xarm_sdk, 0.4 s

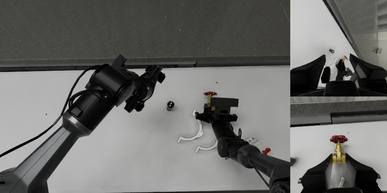R 408 -255 35, 77 -2 -64, -5 -100 -2, 31. L 393 -13 232, 47 -27 -84, 63 -57 53, 72. Camera 143 -10 726, 41 2 -91, 1 -100 -2
right.set_servo_cartesian([407.5, -254.8, 35.0, -178.2, -50.2, -4.0])
right.set_gripper_position(263)
left.set_servo_cartesian([393.2, -13.1, 231.9, 148.1, -5.8, 51.1])
left.set_gripper_position(613)

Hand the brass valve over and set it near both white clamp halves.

right.set_servo_cartesian([403.5, -254.7, 27.6, -180.0, -48.7, -1.5])
right.set_gripper_position(4)
left.set_servo_cartesian([393.2, -13.0, 231.7, 148.1, -5.8, 51.1])
left.set_gripper_position(621)
